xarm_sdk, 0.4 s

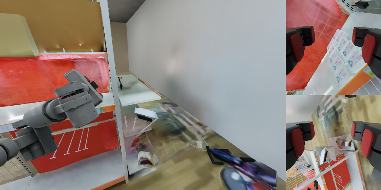R 256 -511 140, 77 -1 -64, -64 4 -77, 106. L 750 349 142, 88 36 -33, -10 -53 -84, 106. Base. Head 0 24. Camera 125 -3 377, 91 1 -41, 1 -100 0
right.set_servo_cartesian([255.7, -511.3, 139.7, -129.5, 1.3, -91.7])
right.set_gripper_position(850)
left.set_servo_cartesian([749.8, 349.3, 142.0, -111.2, -25.1, -58.6])
left.set_gripper_position(850)
base.move(0.0, 0.0, 0.0)
head.move(0.0, 24.5)

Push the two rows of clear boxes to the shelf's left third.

right.set_servo_cartesian([255.6, -511.4, 139.5, -129.6, 1.3, -91.7])
left.set_servo_cartesian([749.8, 349.3, 142.0, -111.2, -25.1, -58.7])
base.move(5.0, -7.1, -1.3)
